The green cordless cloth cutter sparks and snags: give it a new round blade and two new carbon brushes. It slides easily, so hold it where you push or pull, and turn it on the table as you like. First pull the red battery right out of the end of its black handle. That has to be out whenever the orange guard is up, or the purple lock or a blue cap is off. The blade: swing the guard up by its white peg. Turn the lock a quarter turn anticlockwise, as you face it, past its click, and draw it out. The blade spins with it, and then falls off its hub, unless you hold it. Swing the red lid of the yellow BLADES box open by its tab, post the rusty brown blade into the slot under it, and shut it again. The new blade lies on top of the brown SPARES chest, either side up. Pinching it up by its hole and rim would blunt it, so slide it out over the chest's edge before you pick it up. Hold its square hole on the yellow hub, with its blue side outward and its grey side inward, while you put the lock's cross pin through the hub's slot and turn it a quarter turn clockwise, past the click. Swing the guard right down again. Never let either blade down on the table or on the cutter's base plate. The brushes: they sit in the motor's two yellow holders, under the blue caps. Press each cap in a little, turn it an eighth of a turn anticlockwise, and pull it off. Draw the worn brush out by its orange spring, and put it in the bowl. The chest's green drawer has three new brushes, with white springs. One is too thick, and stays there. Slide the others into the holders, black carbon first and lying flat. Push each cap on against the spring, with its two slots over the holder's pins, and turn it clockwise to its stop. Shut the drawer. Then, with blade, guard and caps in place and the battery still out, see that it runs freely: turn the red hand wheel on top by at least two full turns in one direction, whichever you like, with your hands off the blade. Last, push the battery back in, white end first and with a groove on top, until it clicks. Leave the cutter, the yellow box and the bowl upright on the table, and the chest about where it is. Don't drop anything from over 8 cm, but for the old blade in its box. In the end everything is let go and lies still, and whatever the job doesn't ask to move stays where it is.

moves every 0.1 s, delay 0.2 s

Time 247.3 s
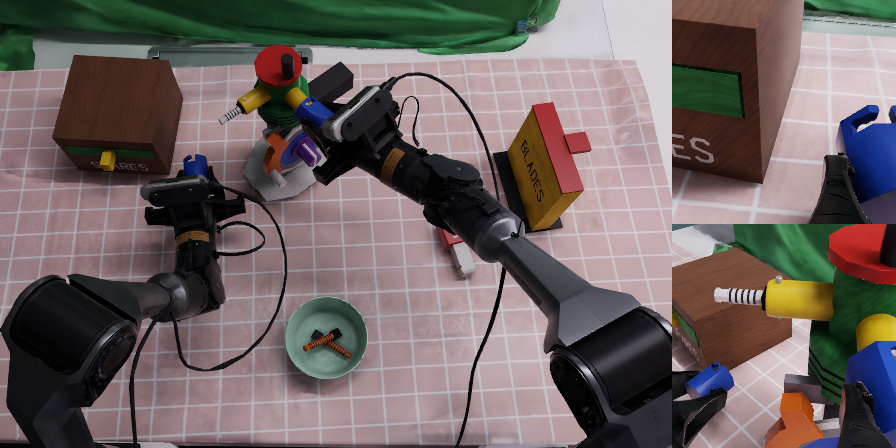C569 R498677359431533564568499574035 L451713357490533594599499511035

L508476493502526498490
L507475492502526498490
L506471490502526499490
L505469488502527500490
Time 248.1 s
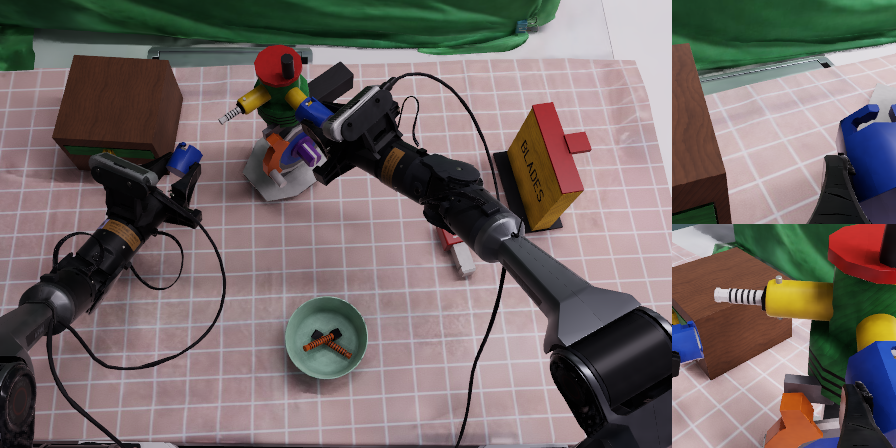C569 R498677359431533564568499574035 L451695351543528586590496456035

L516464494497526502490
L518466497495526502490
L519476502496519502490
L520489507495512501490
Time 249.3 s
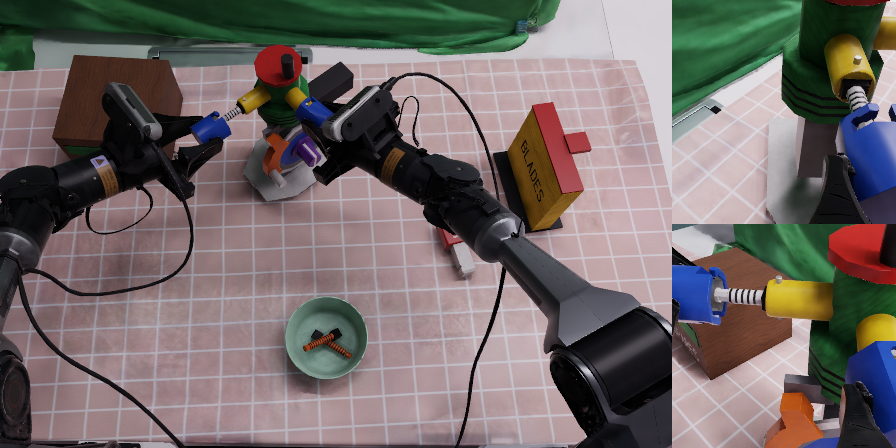C569 R498677359431533564568499574035 L464677353574534559563498422035

L508500511
L508499511
L508499511
L507500510
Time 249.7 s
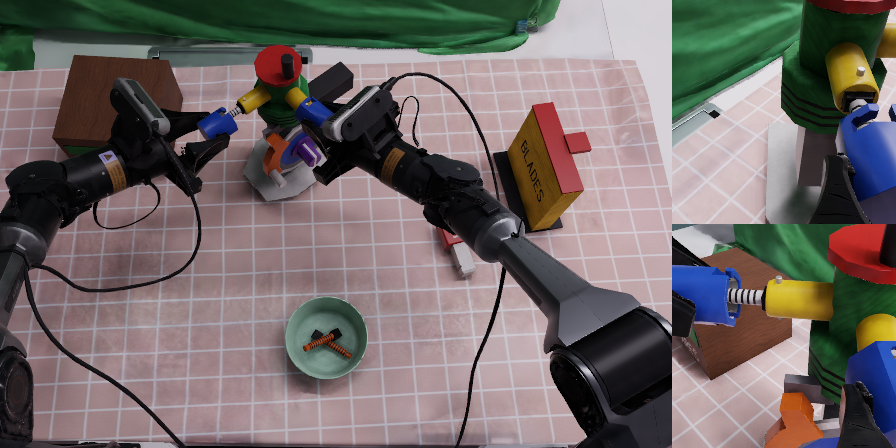C569 R498677359431533564568499574035 L467677355574534559563498422035

L505500509
L503500507
L502500506
L502500506
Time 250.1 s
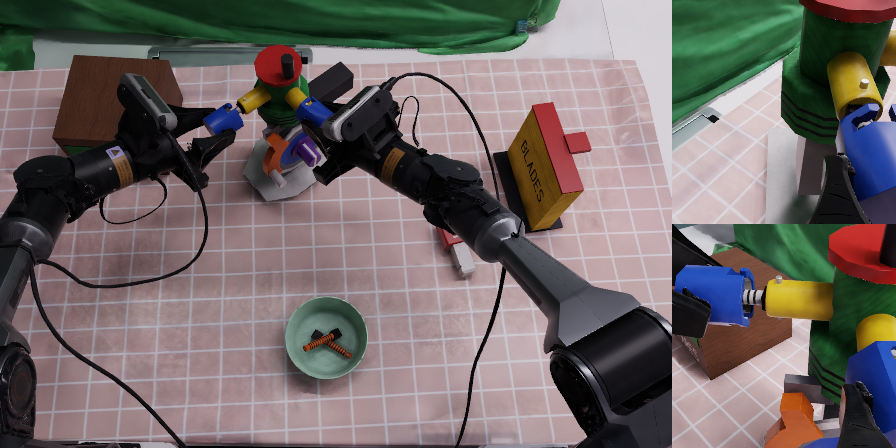C569 R498677359431533564568499574035 L468677356574534559563497422035

L502500506
L502500506
L501500504
L500500503
hold
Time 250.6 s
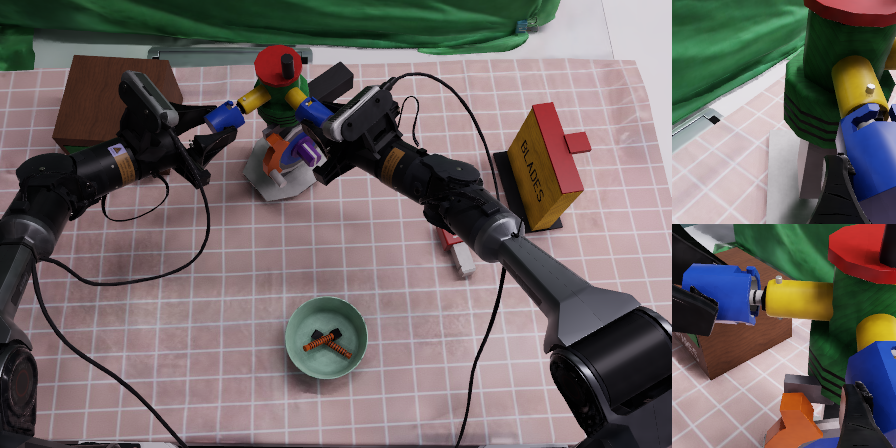C569 R498677359431533564568499574035 L469677357573534559564497423035

hold
hold
hold
L502500501
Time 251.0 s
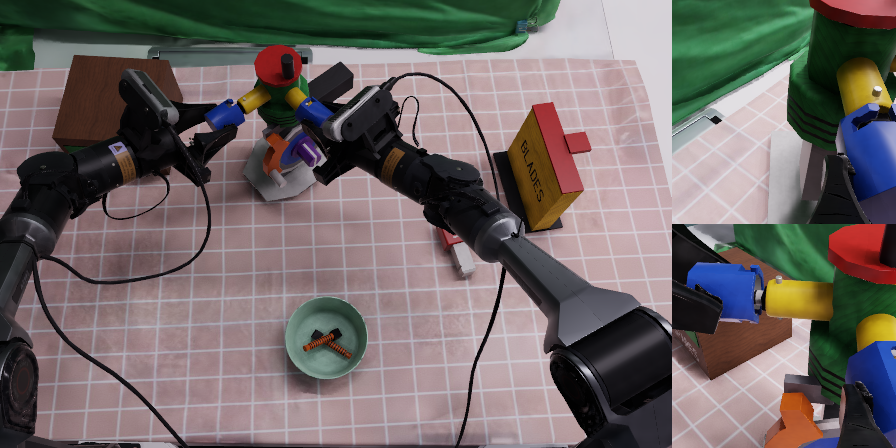C569 R498677359431533564568499574035 L469677358573534559564496423035

L505501503
L506501504
L506501504
L506501505
L507500506
R499500499 L507500506
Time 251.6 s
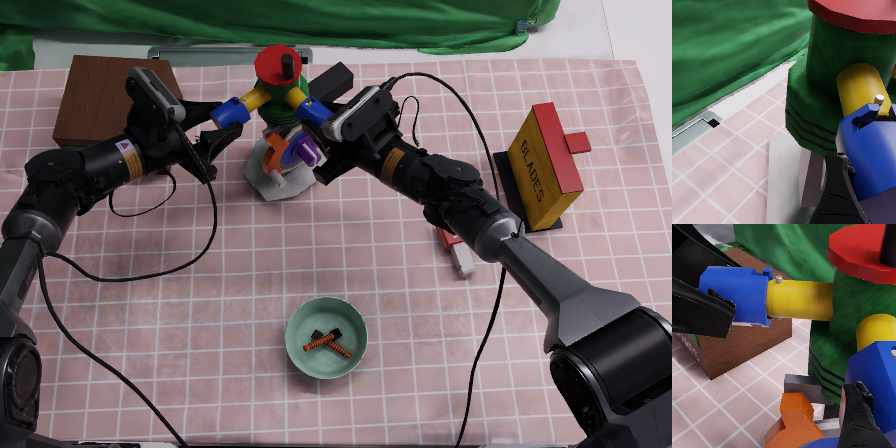C569 R498677359431533564568499574035 L470677359573534559564496423035

R498500498 L507500506
R497500497 L508500506
R496500496 L510499507
R494500495 L508499505
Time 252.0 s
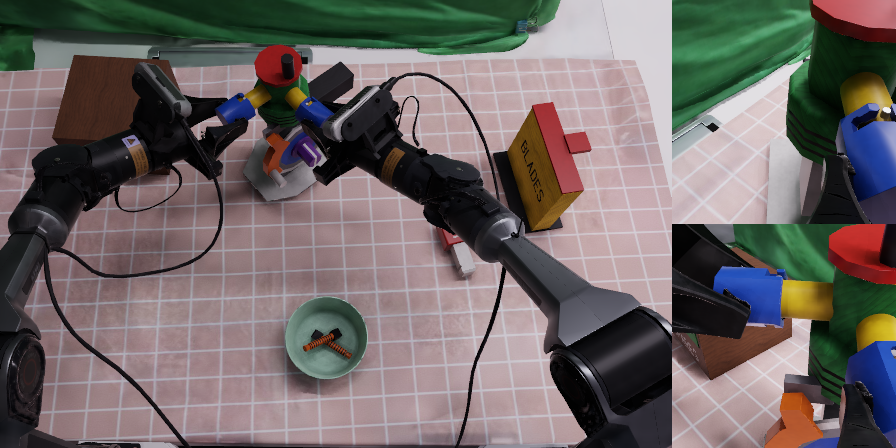C569 R498677359431533564568499574035 L472677361573534559564496423035

R493500494 L507499503
R493500494 L505499502
R493500494 L505499501
R492500494 L504500501506501505490
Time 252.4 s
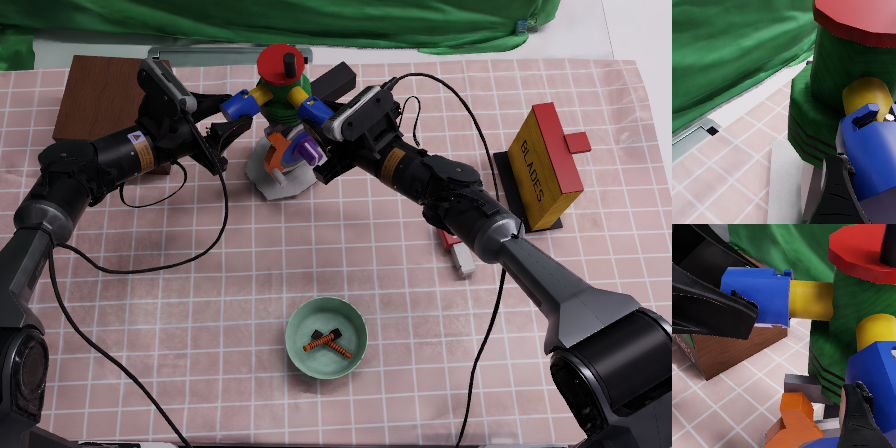C569 R499677360432533565569500572035 L473677362573534559564496423035

R492500494 L504500500512501510490
R492500494 L504500500516501514490
R493500494 L503500499518500515490
R493500494 L503500499518500515490
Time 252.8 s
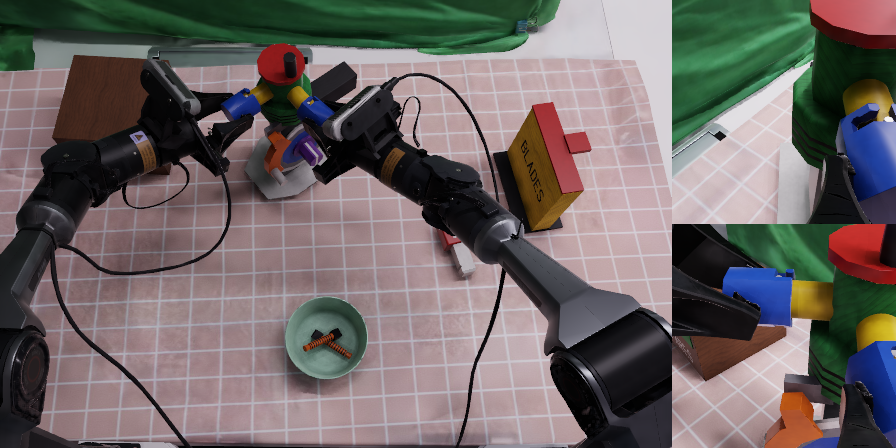C569 R499677360432534565569500572035 L474677362572534561564504423035

R493500494 L502500499518500515490
R493500494500497500490 L502500499517500515490
R493500494500497500490 L502500500517500515490
R494500495 L502500500517500515490
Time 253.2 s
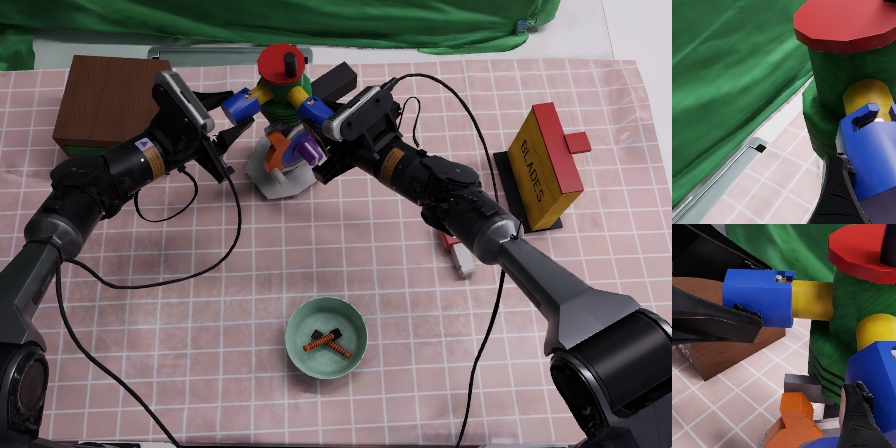C569 R499677360433534566570500572035 L474677362566532568561529427035

R493500495 L502500500517500515490
R493500495500497500490 L501500499517500515490
R493500495500497500490 L501500499518500515490
R493500494500497500490 L501500500518500515490
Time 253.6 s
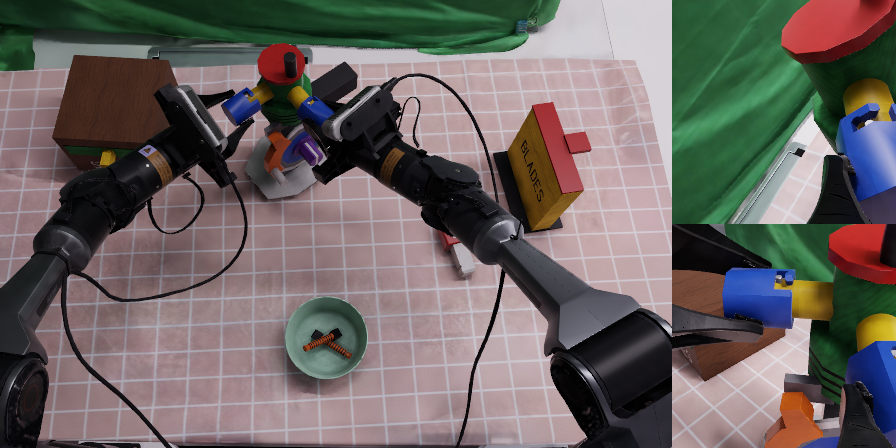C569 R499677360433534566570500572035 L474677363561529574555552434035

R493500494500497500490 L502500499518500515490
R493500495500497500490 L502500499512501511490
R493500495500497500490 L502500499506501506490
R493500495500497500490 L499500497501501501490
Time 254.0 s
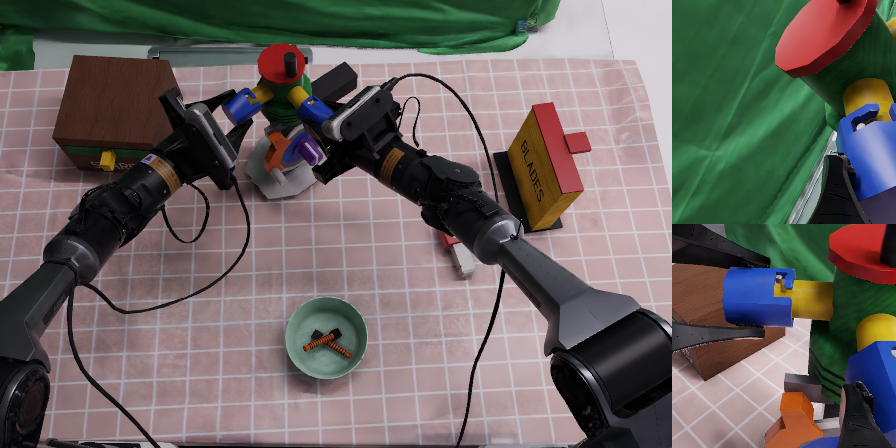C569 R499677360433534566570500572035 L474677363557524579545571446035

R493500494500497500490 L496500495
R493500495500497500490 L496500495
R495500496500497500490 L496501493500501500490
R496500498500497500490 L495501492499502499490
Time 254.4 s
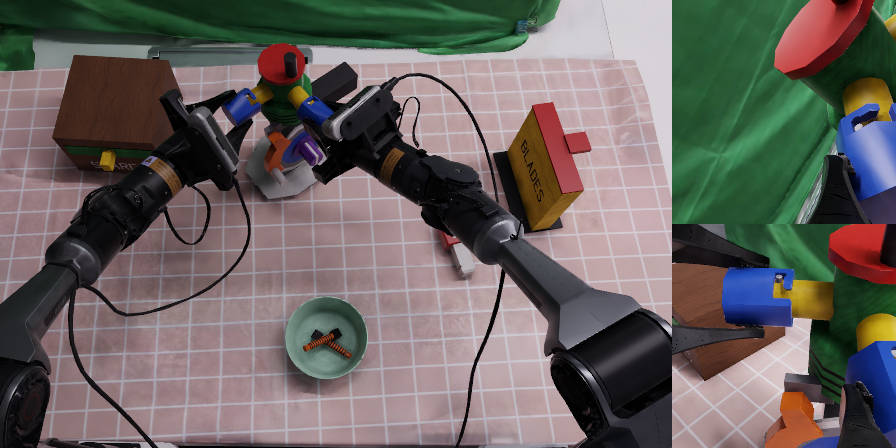C569 R499677360433534566570500572035 L473677362556523579544573447035

R496500498501497500490 L495501493
R498500500 L496500494
R500500502 L497501495
L497501495
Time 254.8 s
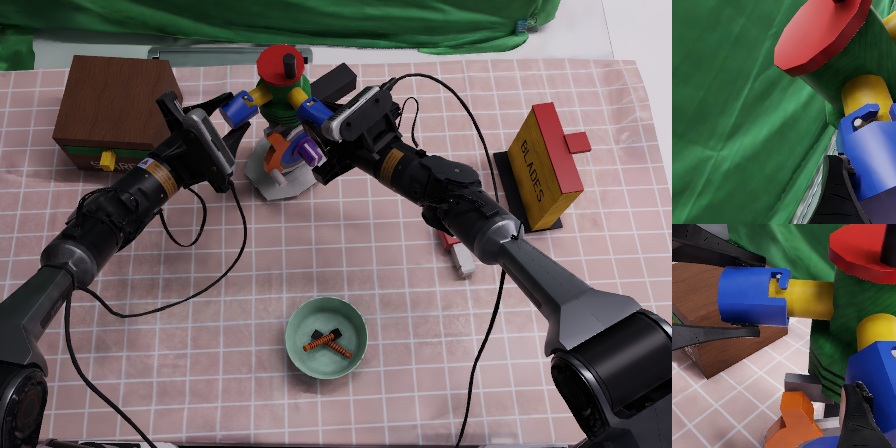C569 R499677359432534565569500572035 L473677362557523579545572446035

L497500495
L497501496
R501500502 L498501497
R501500503 L499500498
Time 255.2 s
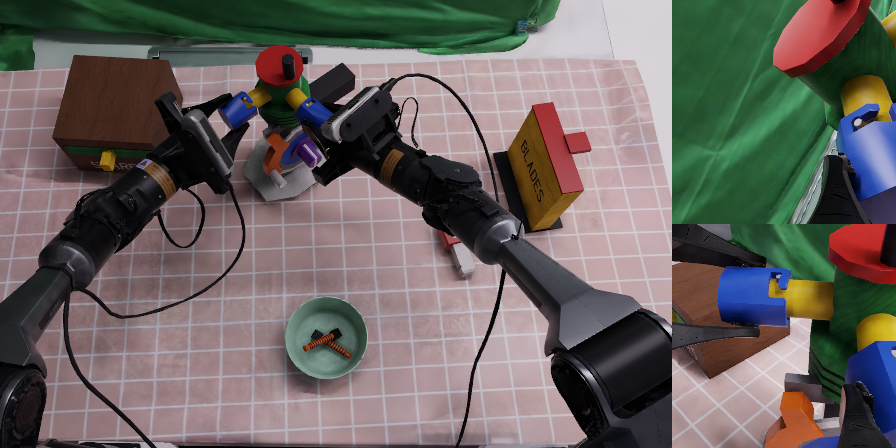C569 R498677359431534564568500573035 L472677361557523578545572446035

R501500503
R502500503
R502499503
R502499503
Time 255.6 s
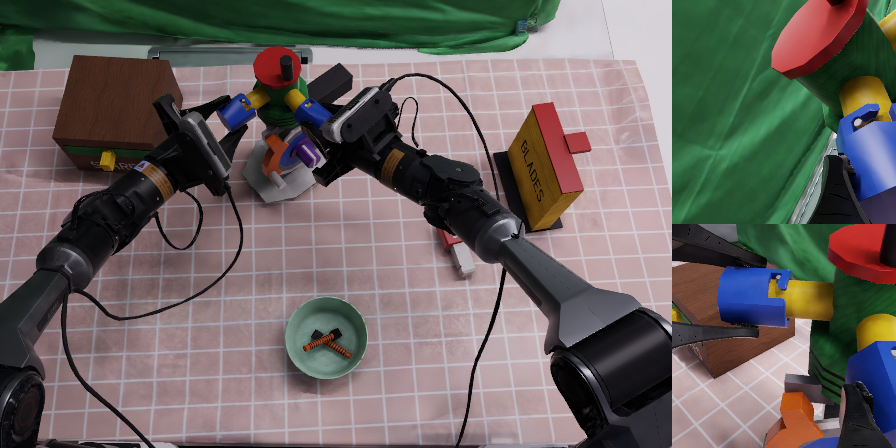C569 R498677359430533563567500574035 L472677360558523578544572446035

R502499503
R501500502
R501499502
R502500502
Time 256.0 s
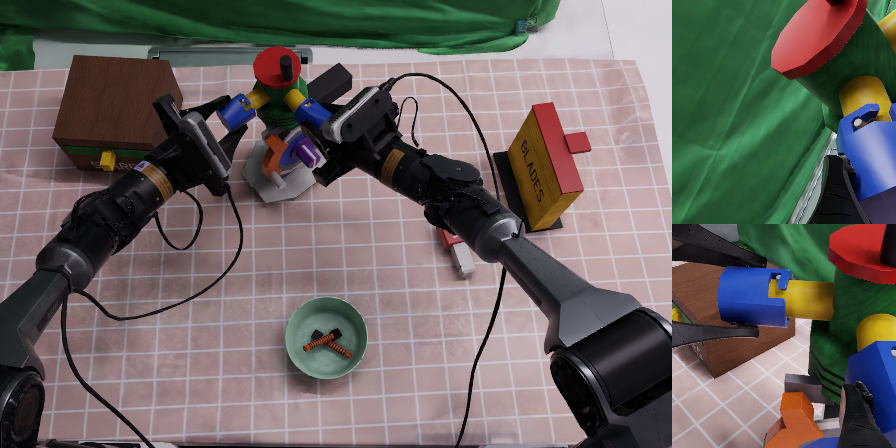C569 R498677359430533563567500574035 L472677360558523578544572446035

R501500502
R501500502
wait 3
R501500500499505500490
R500499499499508500490
R499500499499511500490
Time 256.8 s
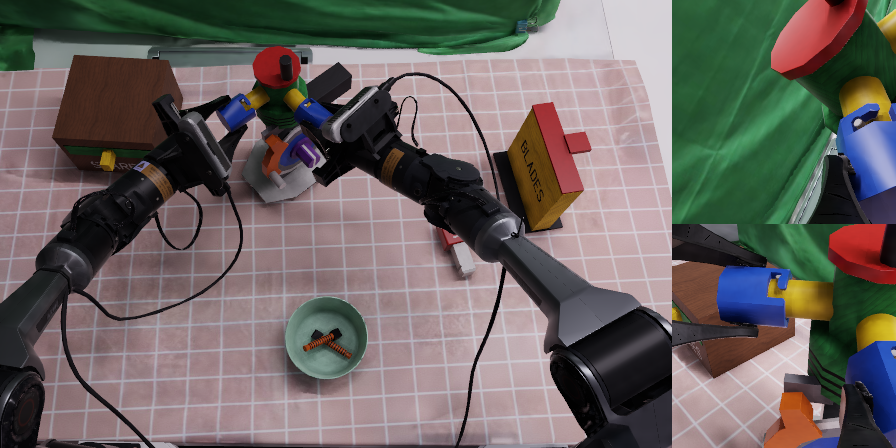C569 R498677359430533563567499574035 L472677360558523578544572446035

R500499497499513501490
R501499496498509501524
R501500496498505501524
R501500497498502501520
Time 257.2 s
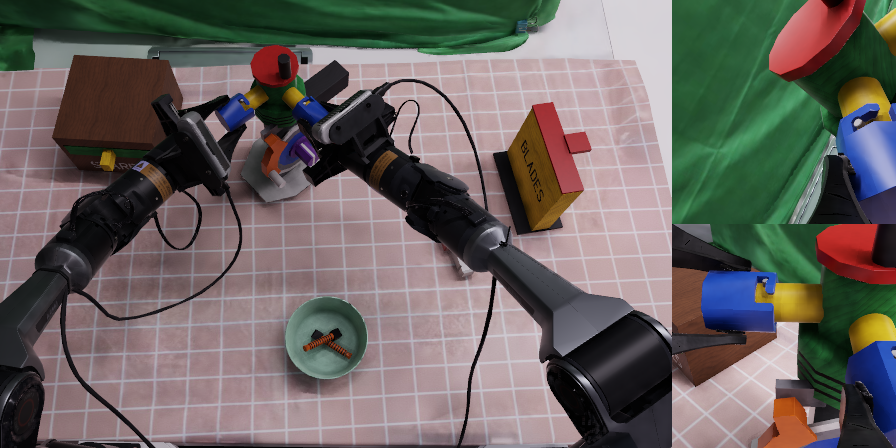C569 R497677359438534571574497567036 L471677361557523578545572446035

R504501498
R505501499
R505501499
R504501499
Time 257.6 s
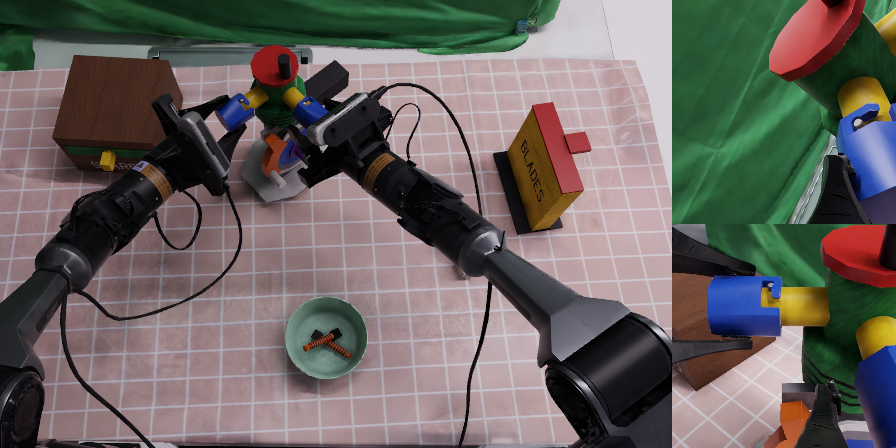C569 R496676359438533571575498566058 L471677361557523578545572446035

R503503499
R502504499
R511499488
R520494478
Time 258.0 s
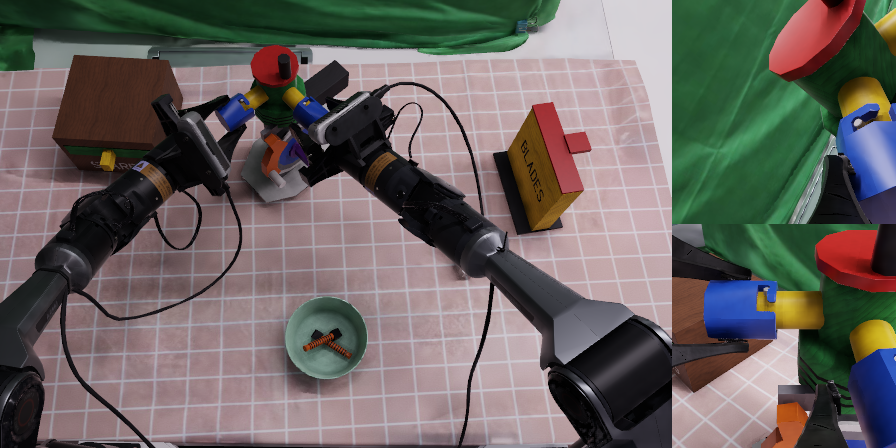C569 R497676359439533572576498565058 L471677361557523578545572446035

R518492480500501500500
R515480483503504499500
R515470484505507498500
R501466501502508496493
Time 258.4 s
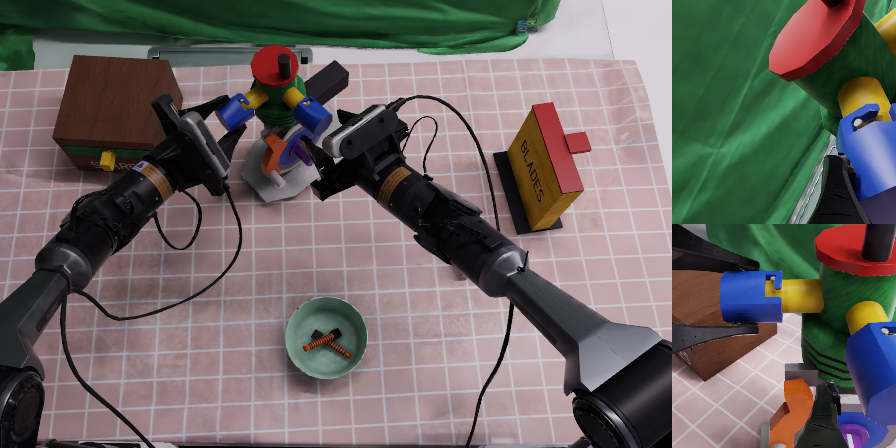C569 R501673352440534572577500564058 L471677361557523578545572446035

R485467518499506495493
R482474528495503495492
R481482524495497497495
R478484525492490497500
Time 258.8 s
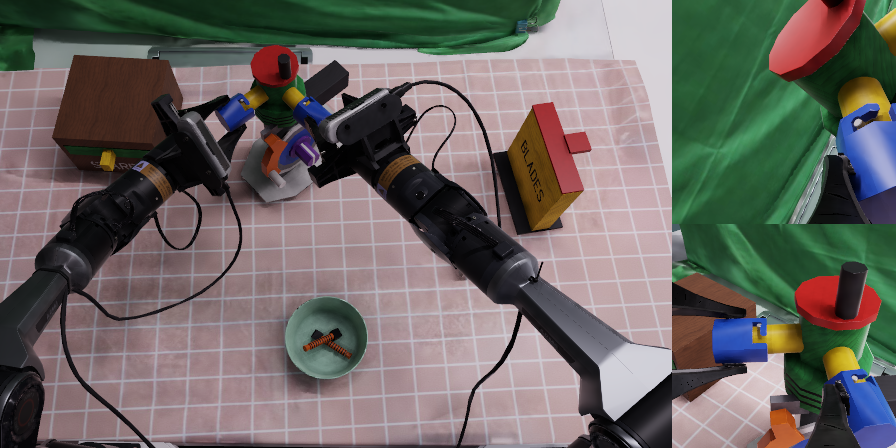C569 R501662354446534577581496558050 L471677361557523578545572446035

R483489518494491498500
R492494511497494499500
R498500506
R500501506
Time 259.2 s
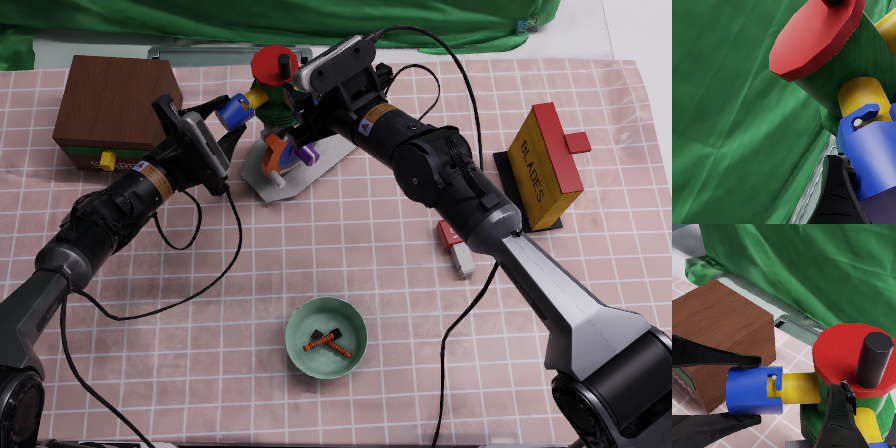C569 R495656360441541570576500564047 L471677361557523578545572446035

R501500506
R502499506
R502499504
R501499503
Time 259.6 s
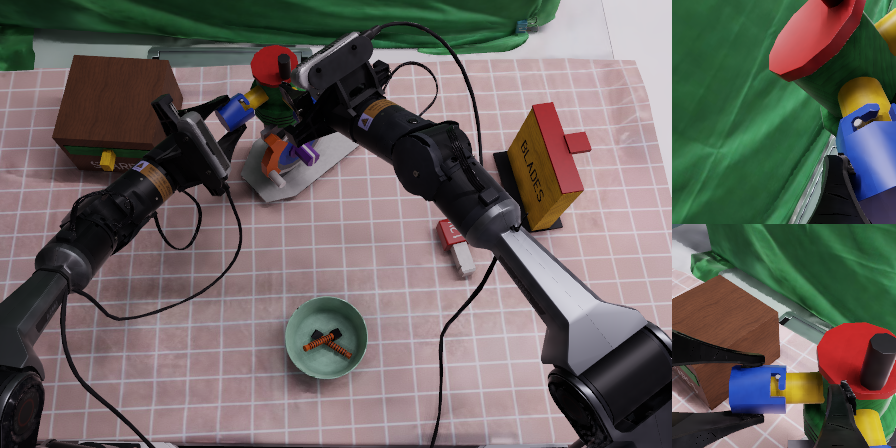C569 R494657360440542569575500566047 L471677361557523578545572446035

hold
hold
hold
hold
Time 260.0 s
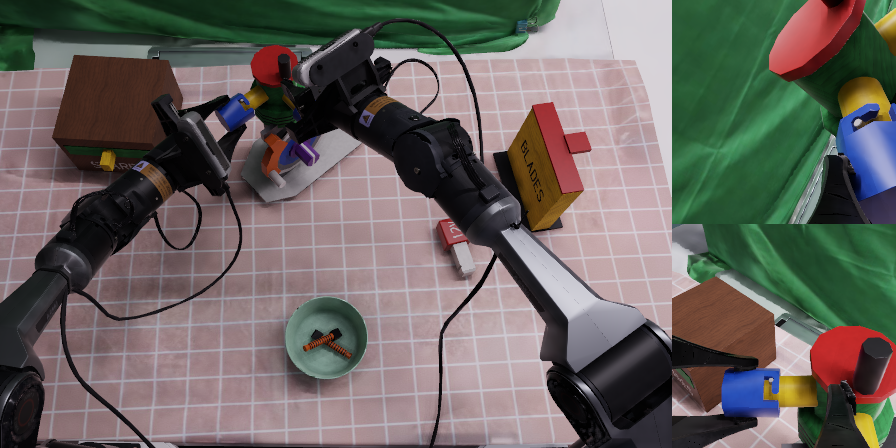C569 R495657361441542569576499565047 L471677361557523578545572446035

R494503506
R490506512
R487508514
R491506509
R492504506
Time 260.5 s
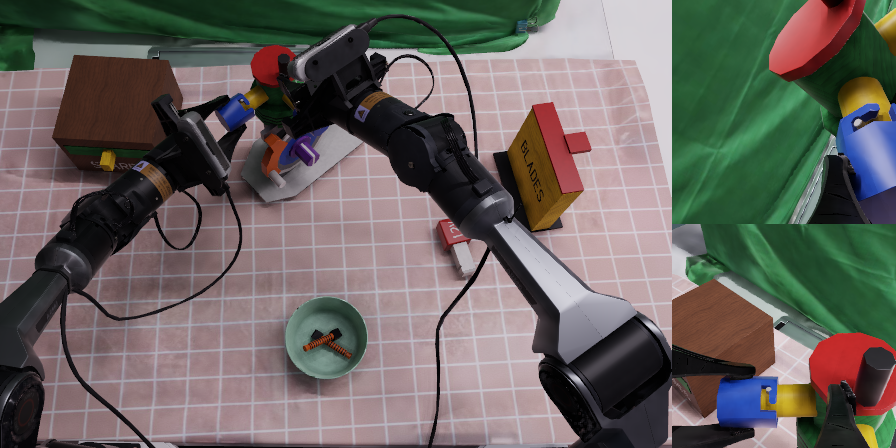C569 R493658364441541569576499565047 L471677361557523578545572446035

R492503505
R492503505
R492503505
R492503505
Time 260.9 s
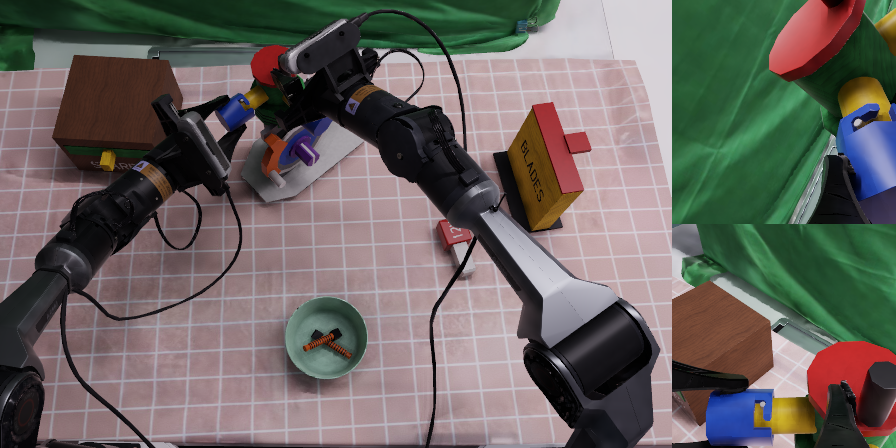C569 R491660367441542569576500565047 L471677361557523578545572446035

R492503504
R492504503
R493503501
R494502498
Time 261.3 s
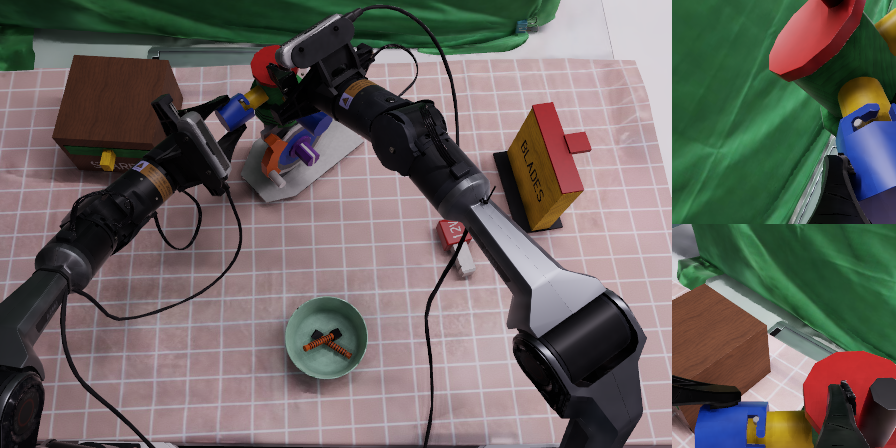C569 R490661370441541570576500565047 L471677361557523578544572446035

R496500497
R496500496
R496500496
R496500497
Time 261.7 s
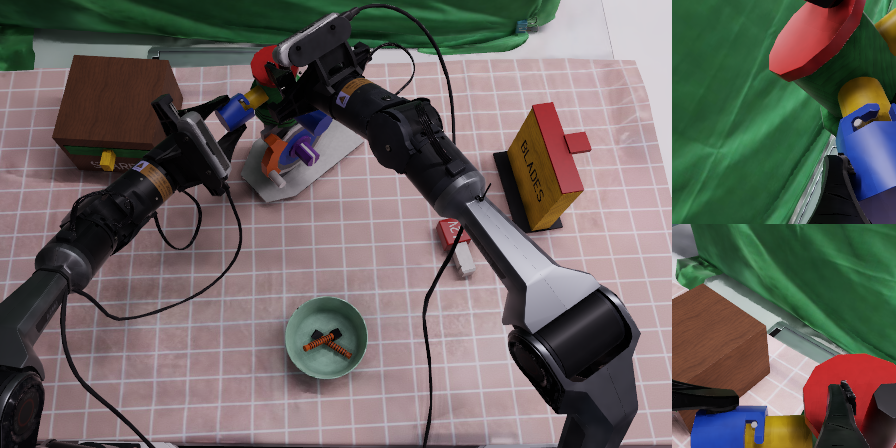C569 R489661371441541570576500564047 L471677361557523578544572446035

R497500497500500499460
R499500498500500499460
R500500499500500500468
R500500500500500500486
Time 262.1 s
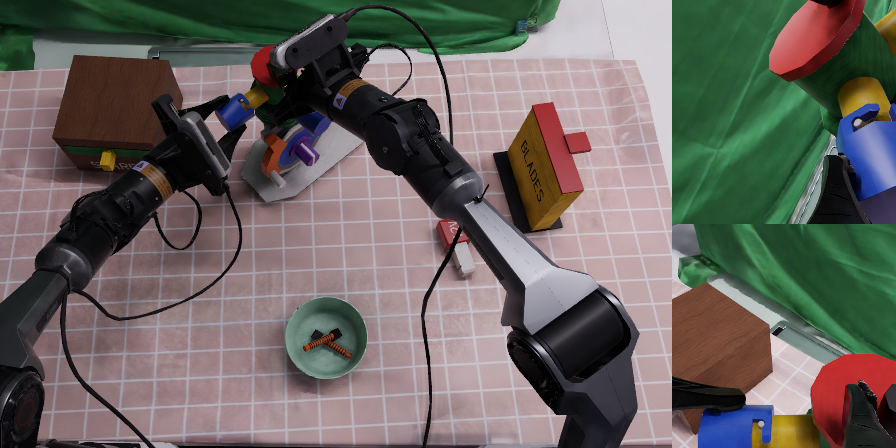C569 R488661370441542569576499565024 L471677361557523578544572446035

R500500500500500500486
R500499500501500500486
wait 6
R505500506
R509500512
R507499517
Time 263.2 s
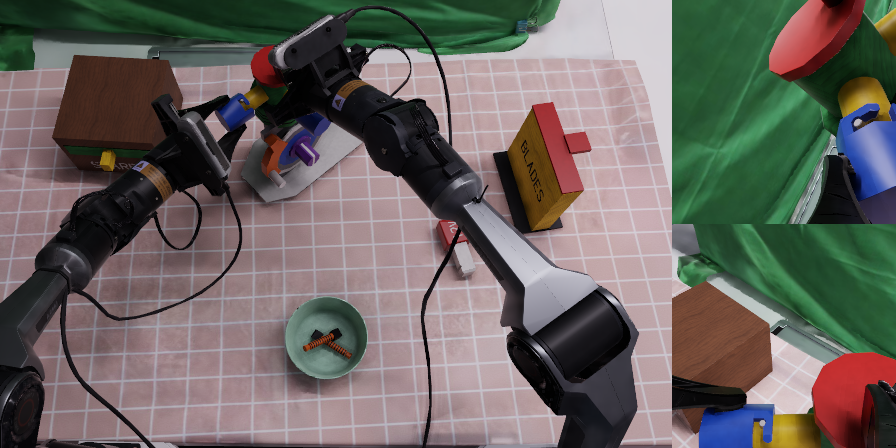C569 R488661370441542569576499565015 L471677361557523578544572446035

R506498523
R497498523
R490498519
R486498514
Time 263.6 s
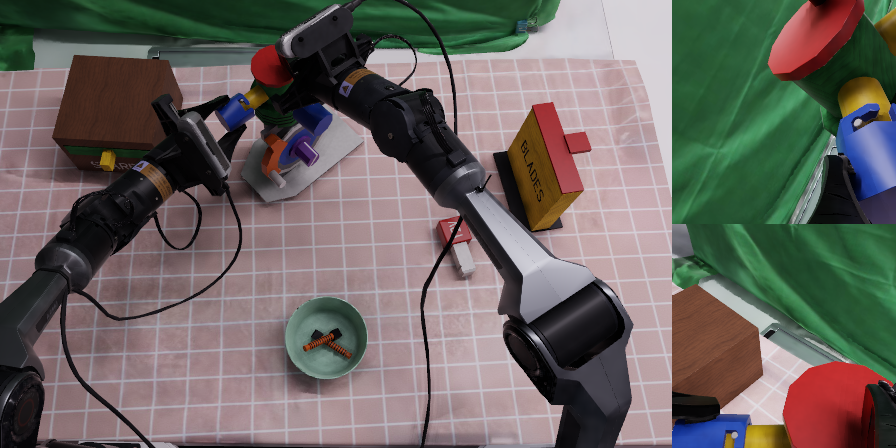C569 R490661375441542570576499565015 L471677361557523578544572446035

R483498509
R481498502
R481498497
R483498491
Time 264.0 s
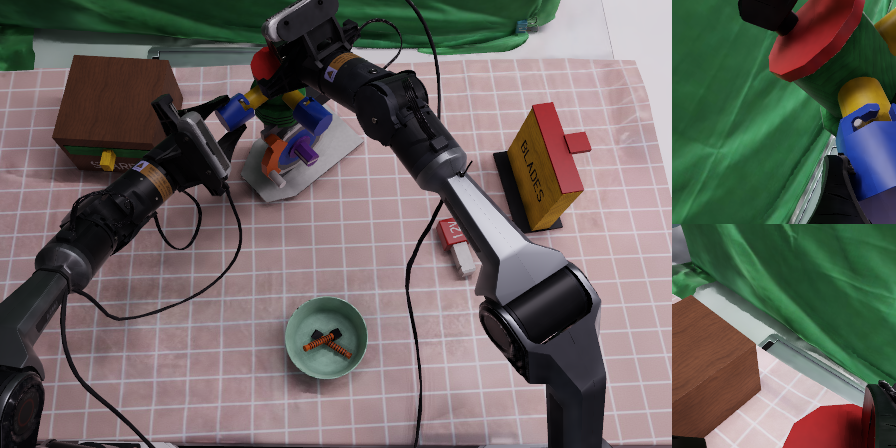C569 R485661379441541570576499565015 L471677361557523578544572446035

R485498486
R492499482
R496500479
R503500479
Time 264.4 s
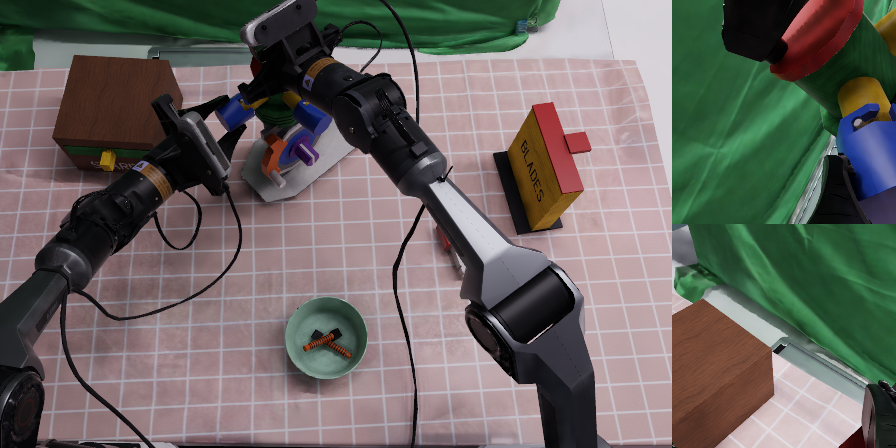C569 R480661377441541570576499565015 L471677361557523578544572446035

R508500481
R515500486
R519500490
R521500497
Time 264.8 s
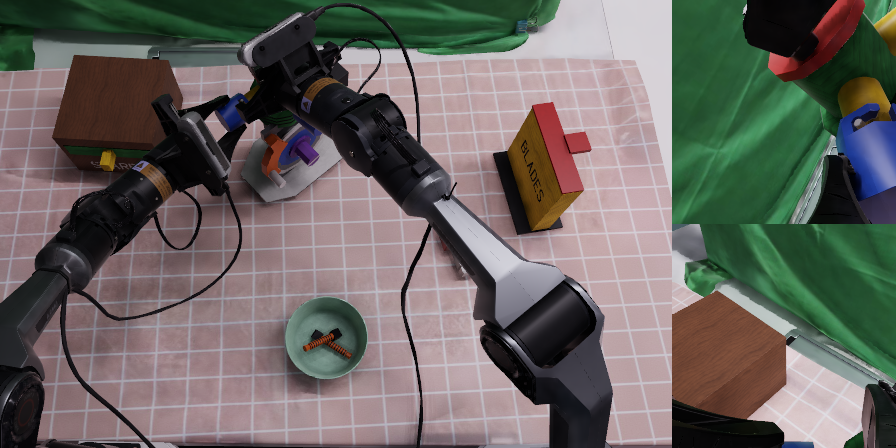C569 R480661370441542570576499565015 L471677361557523578544572446035

R521500501
R519500507
R518500513
R513500517
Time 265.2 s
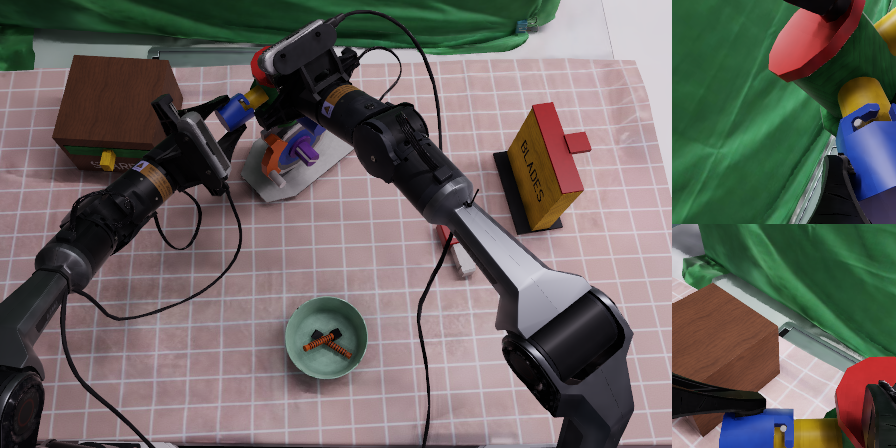C569 R486661369441541569576499565015 L471677360557523578544572446035

R511499522
R503498524
R496498523
R489498516
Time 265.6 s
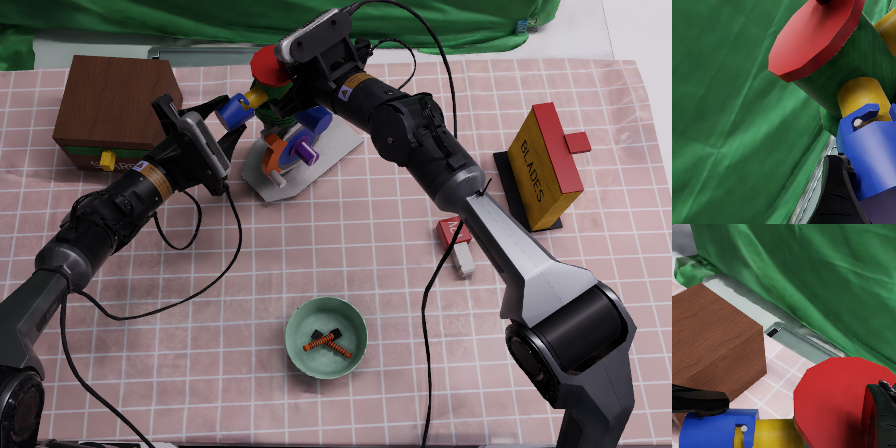C569 R489661374441541569576499565015 L471677361557523578544572446035

R484498512
R482498506
R480498501
R482498494
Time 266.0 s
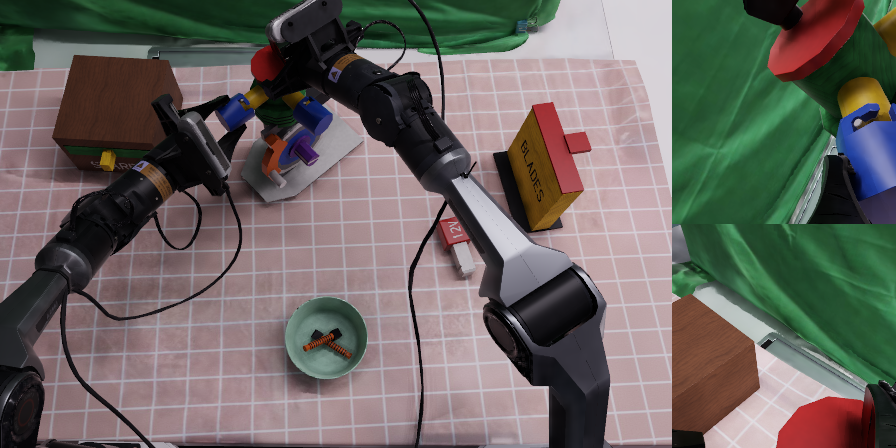C569 R486661379441541570576499565015 L471677360557523578544572446035

R484498488
R489498484
R493499481
R499500479
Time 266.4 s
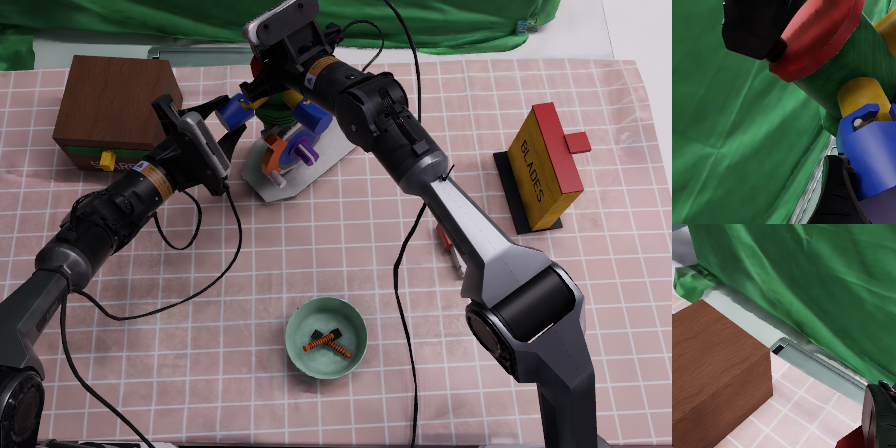C569 R480661378441541570576499565015 L471677361557523578544572446035

R505500479
R512500483
R517500487
R520500493
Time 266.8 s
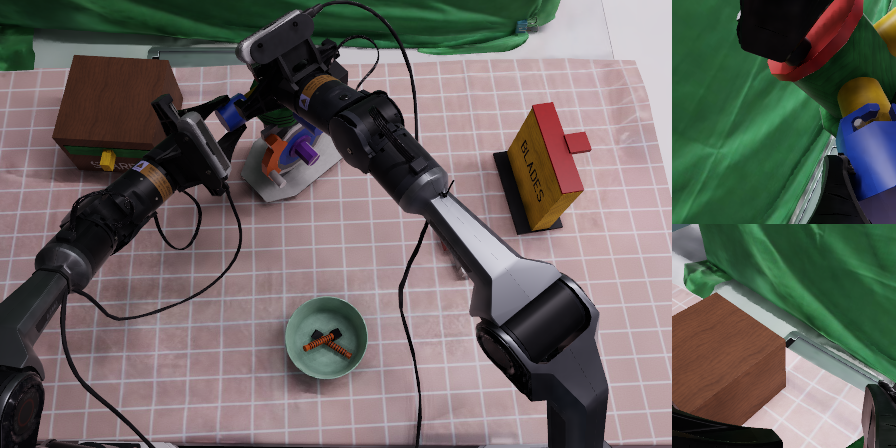C569 R480661371441541570576499565015 L471677360557523578544572446035

R521500498
R515500500
R512500504
R511500506
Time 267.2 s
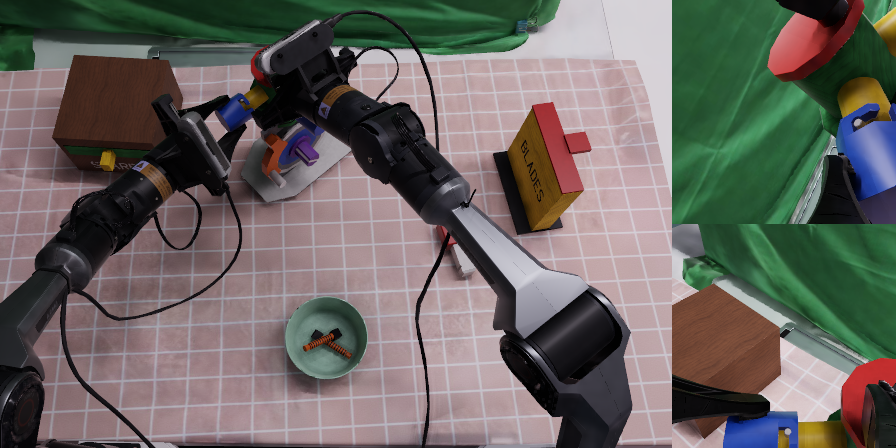C569 R485661369441541570576499565015 L471677360557523578544572446035

R511500507
R511500507
R510500509
R509500511
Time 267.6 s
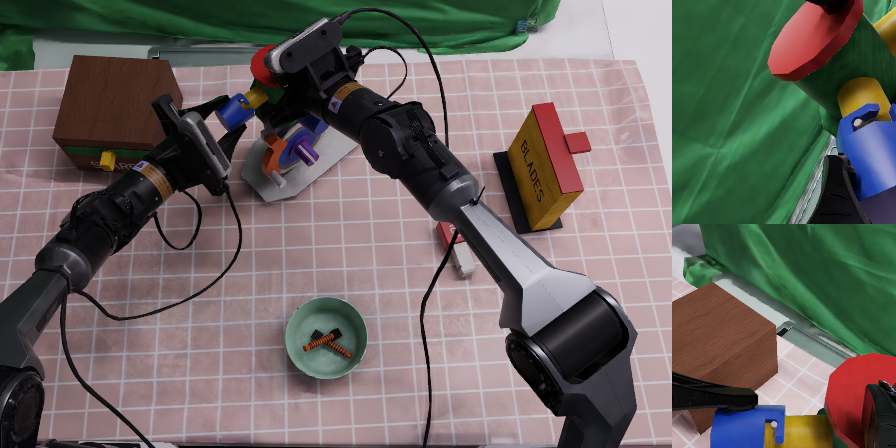C569 R487661369440541569575499566015 L471677360557523578544572446035

R507499512
R506499513
R504499512
R502499507
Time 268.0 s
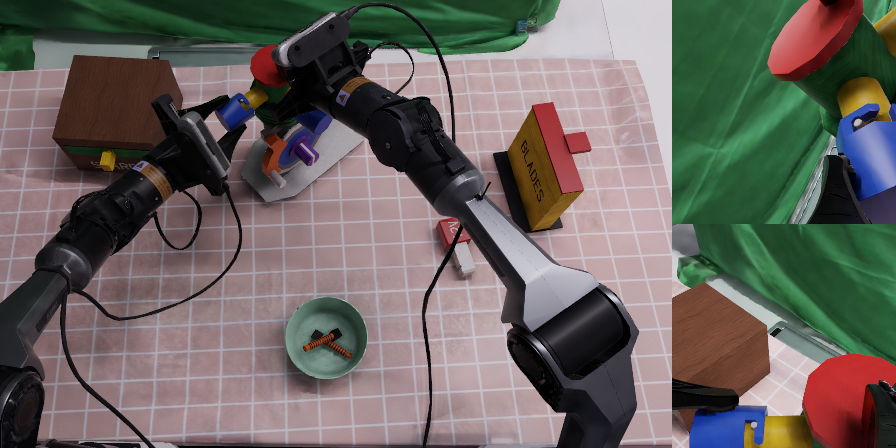C569 R489661372441541569576499565015 L471677360557523578544572446035

R501499504
R500499502
R500499502
R501499502
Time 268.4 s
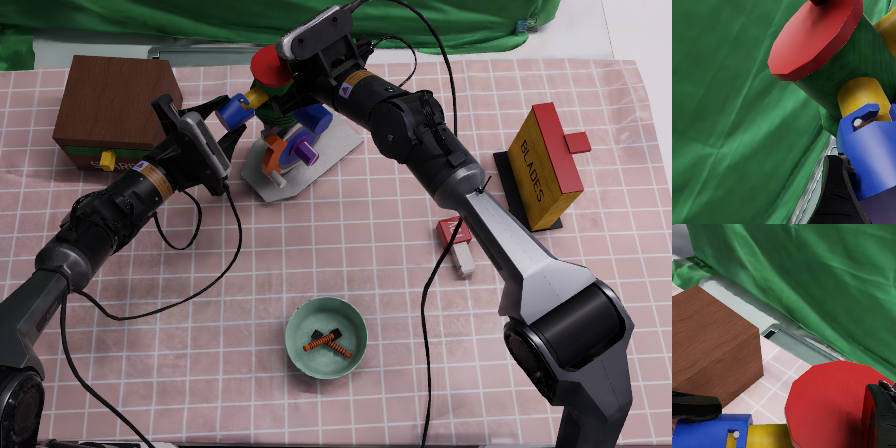C569 R490661374441541570576499565015 L471677360557523578544572446035

R500499502
hold
hold
hold
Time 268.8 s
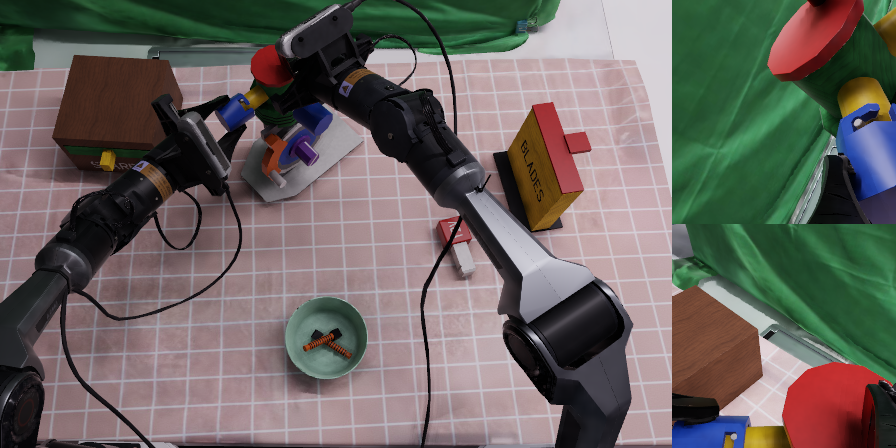C569 R490661374441541570576499565015 L471677360557523578544572446035

hold
hold
R500500499500500500532 L500500499499498500490
R500500500500500500532 L501500499499496500490
R500500500499500500525 L501500499499495500490
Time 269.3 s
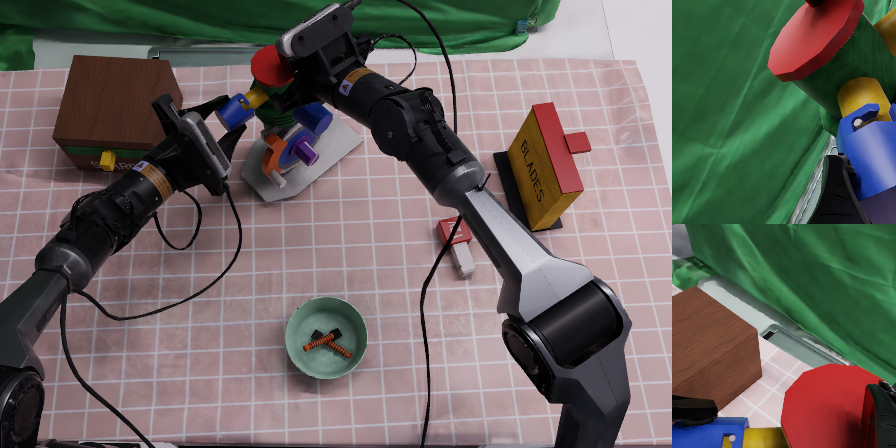C569 R490661374441541570576499565018 L471677360557523578544572446035

R501500500499501501505 L501500499499495499490
R510496489 L501500499499496499490
R520491479
R523488476
